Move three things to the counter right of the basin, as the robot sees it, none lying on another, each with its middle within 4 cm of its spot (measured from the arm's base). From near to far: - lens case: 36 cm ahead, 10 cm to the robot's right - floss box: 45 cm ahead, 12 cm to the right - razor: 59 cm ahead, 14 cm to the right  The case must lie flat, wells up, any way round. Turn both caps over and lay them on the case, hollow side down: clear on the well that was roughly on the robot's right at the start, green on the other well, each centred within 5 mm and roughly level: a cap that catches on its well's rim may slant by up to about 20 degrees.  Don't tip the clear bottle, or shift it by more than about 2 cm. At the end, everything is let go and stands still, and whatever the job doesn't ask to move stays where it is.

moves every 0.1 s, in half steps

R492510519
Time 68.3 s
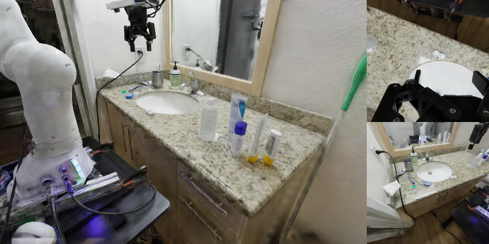C526 R455525454504599486414511549088e400441357

R486520536
R478530560503500499462
R471538577506502499462
R469540587508504498465
R467540591508506498474
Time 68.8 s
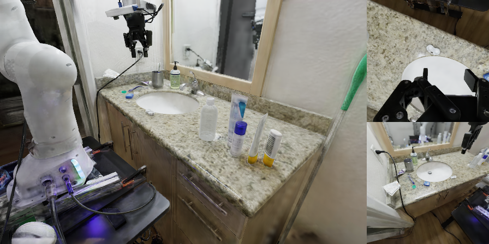C526 R451530462506599487413511548066e402441361

R467538591510506499484
R469538592510508499493
R469538592510508499500
R470538590511506498500
R470538590511506498500
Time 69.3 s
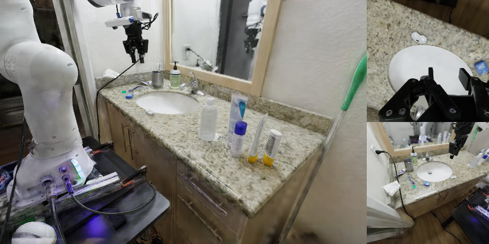C526 R445539479507600494414509551049e406441371

R472538590511506498500
R472538590509506497500
R477538590510506495500
R477540590509504494500
R477540590509504494500
